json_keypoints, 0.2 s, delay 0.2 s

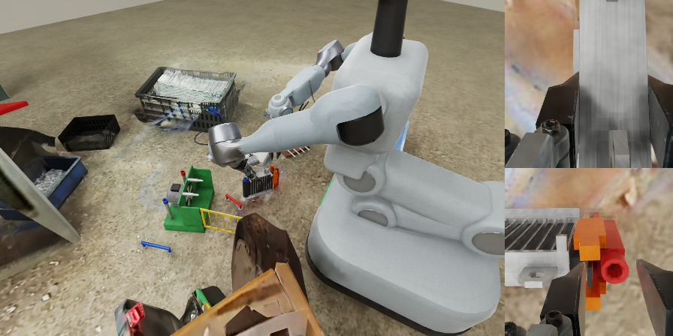R 329 -119 189, 2 0 -100, -60 -80 -1, 29. L 374 -28 108, -36 -44 -82, -77 64 0, 29. Camera -36 773 1090, 34 -62 -71, -88 -48 0
{"right": {"points": [327.5, -118.9, 309.5, 344.1, -99.6, 189.6, 314.8, -139.1, 189.3]}, "left": {"points": [417.2, 24.8, 206.9, 354.6, -12.5, 108.5, 392.4, -43.7, 108.4]}}

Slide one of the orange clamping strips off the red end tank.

{"right": {"points": [330.5, -112.8, 300.1, 346.1, -94.6, 180.1, 317.2, -132.6, 180.1]}, "left": {"points": [417.0, 25.0, 207.0, 365.6, -21.6, 108.5, 381.1, -34.3, 108.5]}}
